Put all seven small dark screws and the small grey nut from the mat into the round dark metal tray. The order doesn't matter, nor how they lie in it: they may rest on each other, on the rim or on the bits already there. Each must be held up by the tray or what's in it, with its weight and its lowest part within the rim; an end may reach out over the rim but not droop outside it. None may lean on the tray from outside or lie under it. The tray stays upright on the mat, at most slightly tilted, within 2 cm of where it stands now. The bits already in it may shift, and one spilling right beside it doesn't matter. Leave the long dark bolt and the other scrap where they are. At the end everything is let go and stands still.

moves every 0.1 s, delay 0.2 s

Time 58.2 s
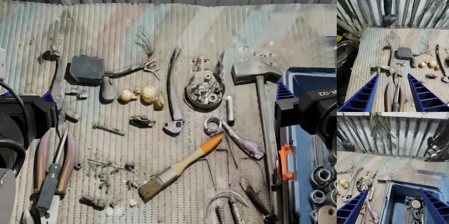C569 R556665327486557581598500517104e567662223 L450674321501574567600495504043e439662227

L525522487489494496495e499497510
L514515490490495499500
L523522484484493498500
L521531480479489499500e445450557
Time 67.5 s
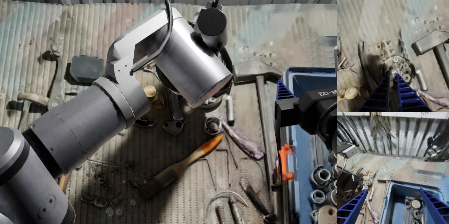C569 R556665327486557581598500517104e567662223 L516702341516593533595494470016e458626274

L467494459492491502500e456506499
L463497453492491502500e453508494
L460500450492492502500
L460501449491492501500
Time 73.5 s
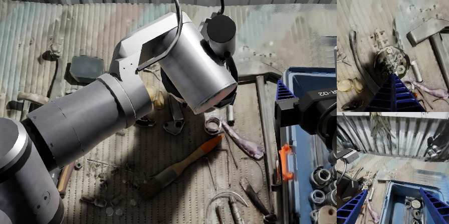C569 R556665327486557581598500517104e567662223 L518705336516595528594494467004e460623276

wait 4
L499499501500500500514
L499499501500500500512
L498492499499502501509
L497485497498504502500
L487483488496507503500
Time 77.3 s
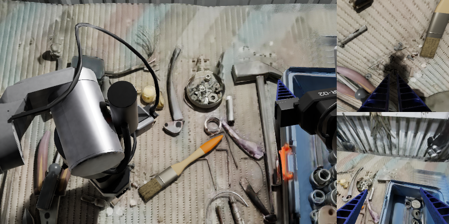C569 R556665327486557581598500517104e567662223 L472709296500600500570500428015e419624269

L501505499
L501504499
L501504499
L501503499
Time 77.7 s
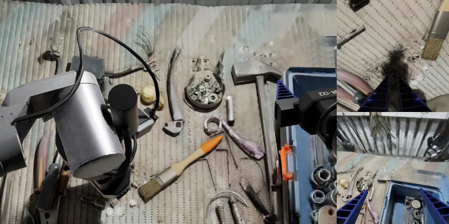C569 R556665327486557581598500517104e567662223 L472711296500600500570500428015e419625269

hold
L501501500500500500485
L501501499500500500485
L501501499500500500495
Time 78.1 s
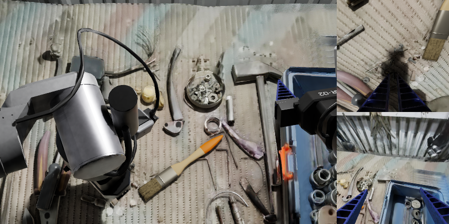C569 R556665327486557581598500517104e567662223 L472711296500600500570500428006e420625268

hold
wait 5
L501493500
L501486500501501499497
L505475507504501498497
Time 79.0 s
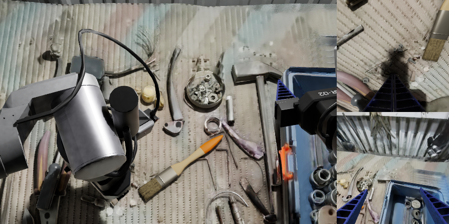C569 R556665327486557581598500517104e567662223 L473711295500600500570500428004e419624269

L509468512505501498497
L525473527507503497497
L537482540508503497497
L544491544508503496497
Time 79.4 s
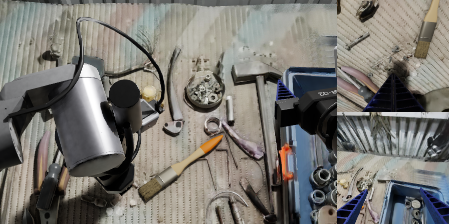C569 R556665327486557581598500517104e567662223 L478701300503600506568502427004e422622271

L543496546509502496497e539505511
L542499546508501497497e542506509
L543499545508502496497
L541498546508502497497
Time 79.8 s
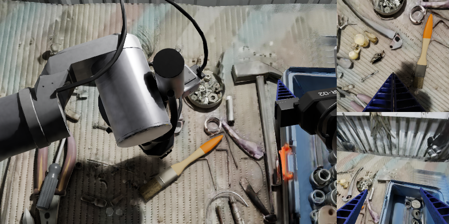C569 R556665327486557581598500517104e567662223 L497699318509598517565507424004e437621276

L540499545508501497497
L536501539508501497497
L528504534508502497497
L519510525507502497497
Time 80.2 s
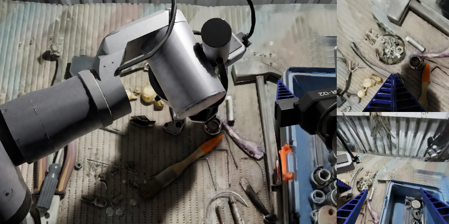C569 R556665327486557581598500517104e567662223 L515699335516595528563513423004e454621277

L512514518506501498497
L504514509504500499497
L500510502503500499497
L498505501
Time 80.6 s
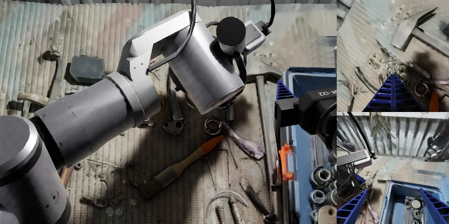C569 R556665327486557581598500517104e567662223 L522704342520591536561517423004e462622276

hold
hold
hold
hold
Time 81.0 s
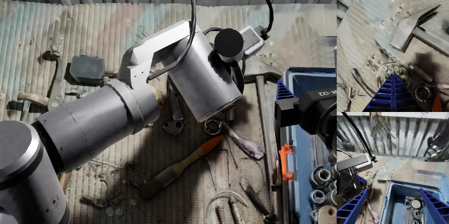C569 R556665327486557581598500517104e567662223 L522705342521591537561518423004e462623275

L499499501500500500514
L499499500500500500513
L498492499498501501509
L496485497496501502500
L485483488495501503500
L474486478493502504500
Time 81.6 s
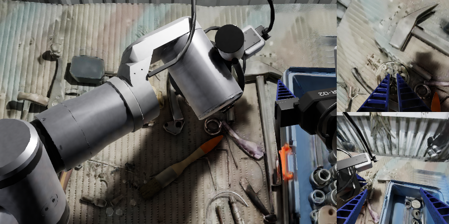C569 R556665327486557581598500517104e567662223 L521702341520592534560516422016e460622276

L464493467492503505500
L461497461493503505500
L458500457492503505500
L458500456492504504500
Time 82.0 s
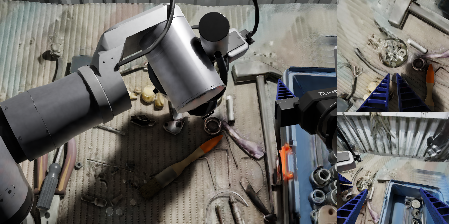C569 R556665327486557581598500517104e567662223 L507698330514596525557513419016e447621277

L457500457492503504500
L457501457492503505500
L463502462492503505500
L467503467492503505500
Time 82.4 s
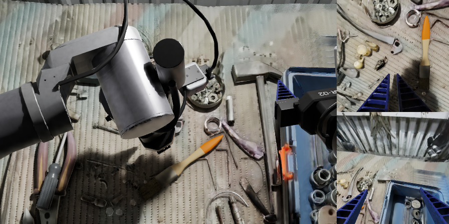C569 R556665327486557581598500517104e567662223 L489698313508599513552507415016e431621275

L474506474493502504500
L479508480494502504500
L488509488495502503500
L493509495497501502500
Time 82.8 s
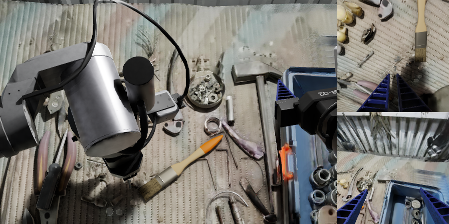C569 R556665327486557581598500517104e567662223 L478701302502600503549502413016e423621272

L497506498
L499503498
hold
hold
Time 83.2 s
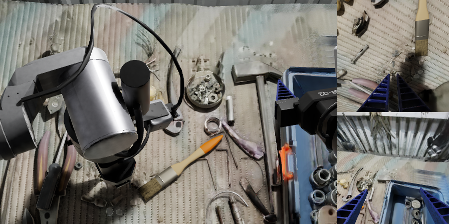C569 R556665327486557581598500517104e567662223 L476703301500600500549500413016e423622272

L500508500
L500513500500501500500
L500513499
L500510499500501500500
L500506499
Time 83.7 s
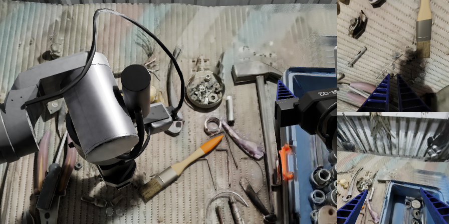C569 R556665327486557581598500517104e567662223 L476706301500600501548500412016e423623271

L499505499
L500506500
L500507500
L500506500
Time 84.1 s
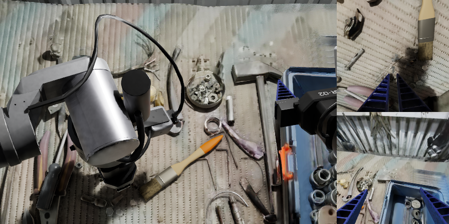C569 R556665327486557581598500517104e567662223 L476709301501600501547500412016e424624271

L499504500
L499504500
L500504500
L500502499
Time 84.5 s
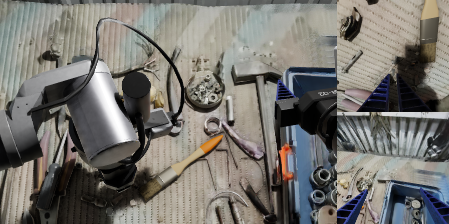C569 R556665327486557581598500517104e567662223 L476711301501600501547500412016e424625271

hold
hold
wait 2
L500501500499500501484
L500501500499500501484
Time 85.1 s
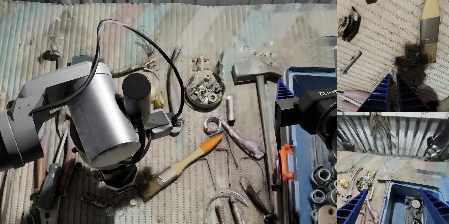C569 R556665327486557581598500517104e567662223 L476711301501600501547500412016e425625271

L500500500500500500495
hold
hold
hold
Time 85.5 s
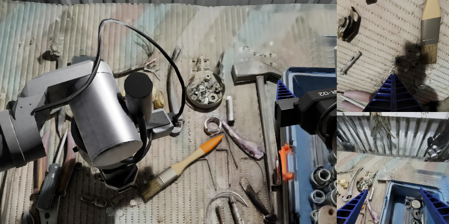C569 R556665327486557581598500517104e567662223 L477711301500600500547500412004e425625271

hold
L500493500
L500487500
L506475507503501499496
L511467512505501498496
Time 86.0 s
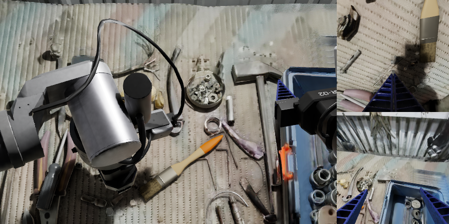C569 R556665327486557581598500517104e567662223 L476709301500600500547500412004e425624271

L526473527507501496496
L537483540507501496496
L545492546507501496496
L544496548508500497496
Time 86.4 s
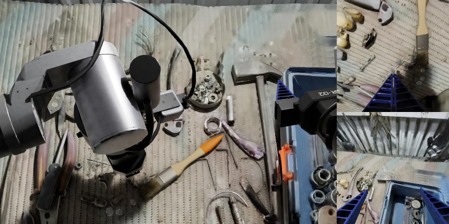C569 R556665327486557581598500517104e567662223 L486700310504600508546505411004e430621274

L542499546508500497496e548503507
L541499546507500497496e550501504
L536503539507499496496
L531504535508499496496
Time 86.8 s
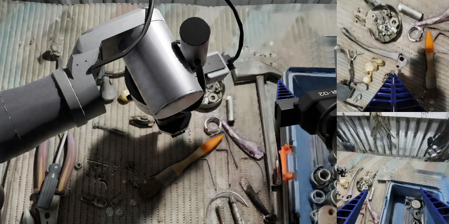C569 R556665327486557581598500517104e567662223 L504699329510598519545512411004e448621277

L520511524506500497496
L515514517505500498496
L505513508504500499496
L502510501
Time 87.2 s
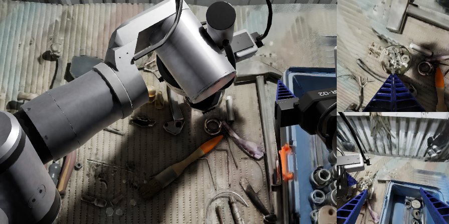C569 R556665327486557581598500517104e567662223 L515702340515595528546519413004e460621277

L500506499
hold
hold
hold
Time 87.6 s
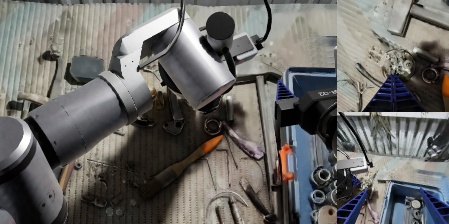C569 R556665327486557581598500517104e567662223 L515705340515594530546520413004e461622276

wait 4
L500500500501500499519
L500499500501500499519
L496492499499503501514
L495484498497506503500
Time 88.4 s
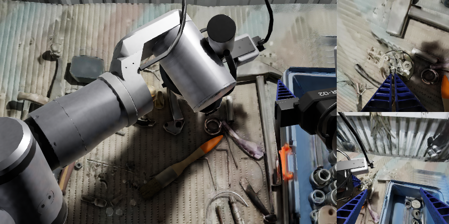C569 R556665327486557581598500517104e567662223 L515705340516594531546520413020e460622276

L482482490496510504500
L470485480496513504500
L455493470495514505500
L453498463495515505500
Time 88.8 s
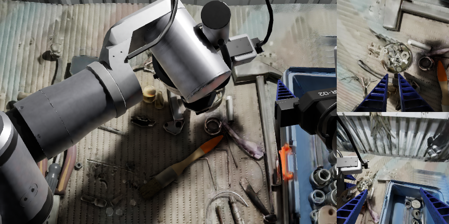C569 R556665327486557581598500517104e567662223 L508699336514596524532518407022e452620277

L449500462495515506500
L450500461495515505500
L449500462495515505500
L448501461494515506500
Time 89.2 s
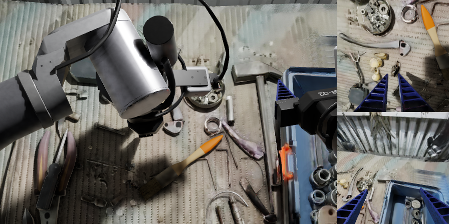C569 R556665327486557581598500517104e567662223 L487698322511598515510513401022e430620275

L454501465494515506500
L460502470495515506500
L469505477495513505500e481501487
L475508481495511504500e487504489
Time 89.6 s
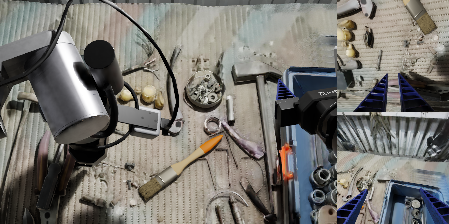C569 R556665327486557581598500517104e567662223 L468699309505600506487506401022e415618269

L486509489497507502500
L492509495498505502500
L498506498499503501500
hold
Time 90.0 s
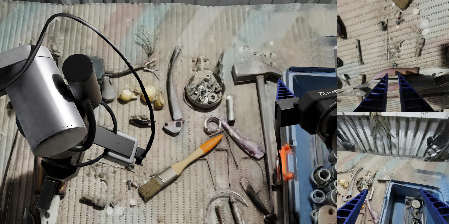C569 R556665327486557581598500517104e567662223 L461702304500600500475500403022e411618267

hold
hold
L500507500
L500512500
L499513499
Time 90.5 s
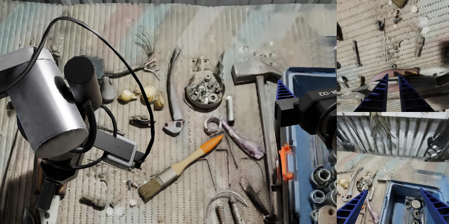C569 R556665327486557581598500517104e567662223 L461704304500600500474501404022e412619267

L499510500
L500506500
L500505499
L500505500
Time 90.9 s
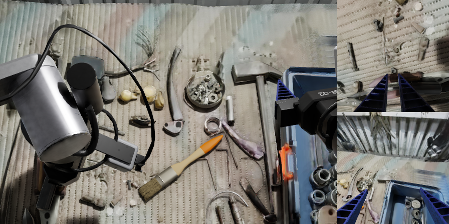C569 R556665327486557581598500517104e567662223 L461708304500600500474500403022e412621266

L500506499
L500506500
L500505500
L499504500
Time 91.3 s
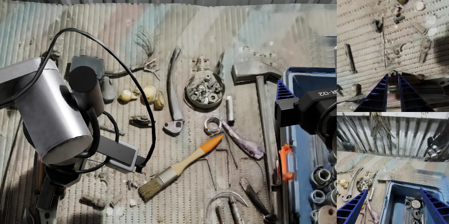C569 R556665327486557581598500517104e567662223 L461710304500600500474500404022e413622266

L500503500
L500502499
hold
hold
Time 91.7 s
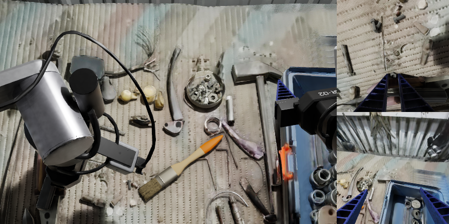C569 R556665327486557581598500517104e567662223 L461711304500600500474500403022e413623266

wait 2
L500500500500500500478
L499500500500500500478
L499500500500500500490
L500500500500500500491
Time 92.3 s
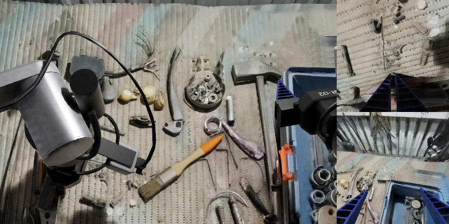C569 R556665327486557581598500517104e567662223 L461711304500600500474500403010e413622266

L500500500500500500491
hold
L499493500500499500491
L499486500501498500491
L506474506502493498491
L514467510503489496491
L532473522504486495491
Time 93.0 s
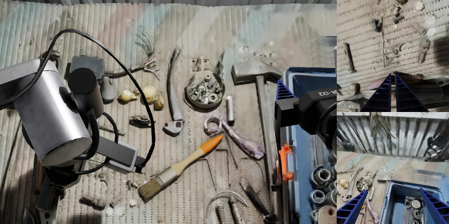C569 R556665327486557581598500517104e567662223 L462707303501600501478501402010e414621267

L546483529505484494491
L555492533505483493491
L553497535505482494491
L554499535504482494491e549512513
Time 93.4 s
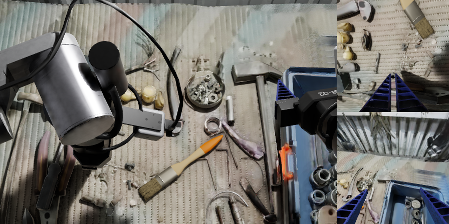C569 R556665327486557581598500517104e567662223 L478699313509599508501508400010e423621271

L554498534504483494491e551510510
L553499533504482494491
L553499534504482494491
L545502530504482494491
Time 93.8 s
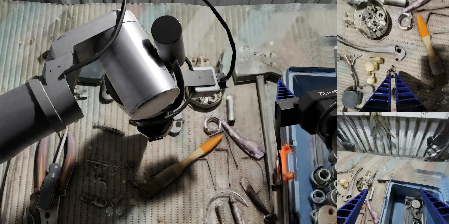C569 R556665327486557581598500517104e567662223 L502699327514598517527513405010e443624275

L538504525505482494491
L525510518504483495491
L519514512503486495491
L507513506502490497491
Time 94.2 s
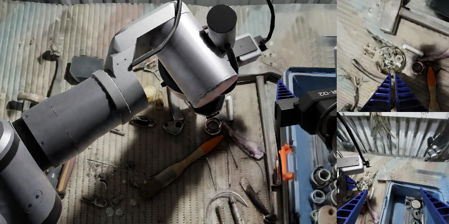C569 R556665327486557581598500517104e567662223 L519701336517595527551515415010e460624275

L502510502501493498491
L499505500500497499491
L500502499
hold
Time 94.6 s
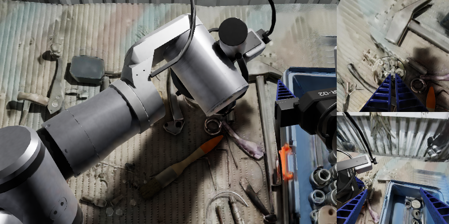C569 R556665327486557581598500517104e567662223 L521705338518593531560515422010e464625274

hold
L499500500500500500516
L499500500500500500516
L498492499499502501512
L497485498498504502500
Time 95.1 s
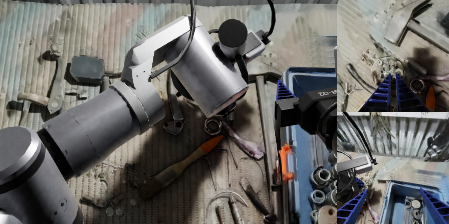C569 R556665327486557581598500517104e567662223 L521705338518593531560515421023e463625274

L488483488497507503500
L479486476495509504500
L469493465494510505500e458499504
L467496458494510505500e455500501
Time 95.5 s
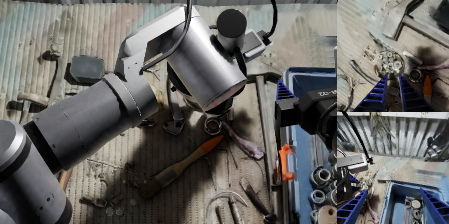C569 R556665327486557581598500517104e567662223 L515700333516596525552513416024e457624275

L462499456495511506500
L465500455494511505500
L464500455494511505500
L463500456495510506500
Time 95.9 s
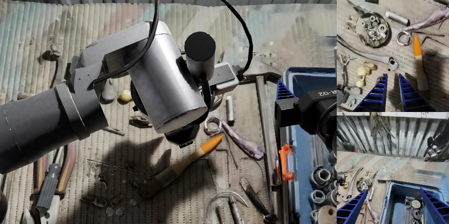C569 R556665327486557581598500517104e567662223 L500699316511598515538509408024e440624275

L467502460495510506500
L473503465494511505500
L478505473494510504500
L482508480495508504500
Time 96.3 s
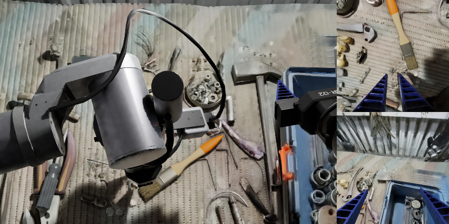C569 R556665327486557581598500517104e567662223 L487699300505600506523504403024e428625272

L490509488497505503500
L495509494498503503500
L498505498
L499502500
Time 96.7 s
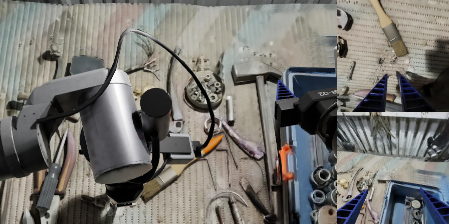C569 R556665327486557581598500517104e567662223 L482703295500600500515500401024e425625271

hold
hold
hold
hold
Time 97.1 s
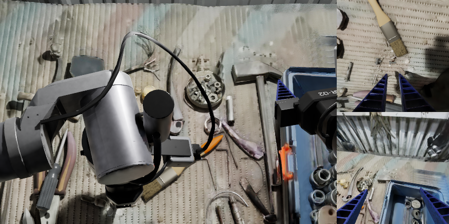C569 R556665327486557581598500517104e567662223 L482703295500600500515500401024e426626271

L501507500500499500500
L501512501
L501514499500498500500
L500510500
L502508499
L502507500
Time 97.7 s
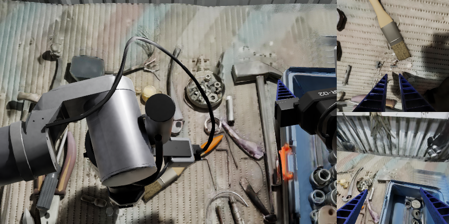C569 R556665327486557581598500517104e567662223 L482708295500600501517501401024e427627270

L502507499
L502507500
L502505500
L502504500
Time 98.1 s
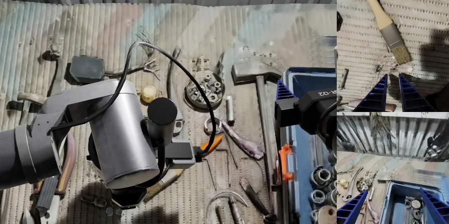C569 R556665327486557581598500517104e567662223 L483710295500600501517501401024e428629270

L503503500
L502502500
L501501500
L500501500500499500476
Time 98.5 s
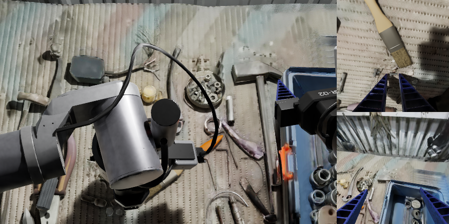C569 R556665327486557581598500517104e567662223 L484711295500600501517501401024e429629270

L500501500500499500476
L500501500499500499487
L500501499499500499487
L500500499500499500487
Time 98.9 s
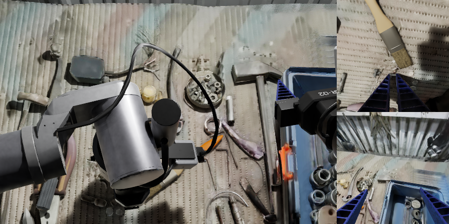C569 R556665327486557581598500517104e567662223 L484711295500600500517500401014e429629270

hold
hold
hold
hold
